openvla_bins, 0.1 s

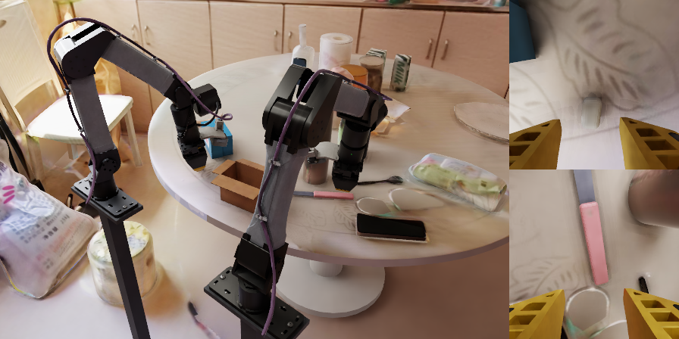R 222 25 1110, -3 67 74, 25 -72 65, 44. L -162 -19 1257, 15 78 61, 31 55 -77, 43. Camera 730, 0 -82 -57

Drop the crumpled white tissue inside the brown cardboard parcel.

128 128 128 128 128 128 117 128 129 129 128 128 128 116
